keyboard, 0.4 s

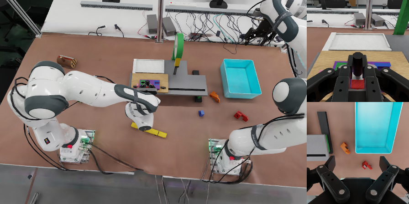R 593 686 674, 0 100 -8, 100 0 -4, 87. L -34 893 538, 2 27 96, 100 0 -2, 17. Camera 1113, 1 91 41, 100 -1 0

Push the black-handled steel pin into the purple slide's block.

L> f10 w1 x17
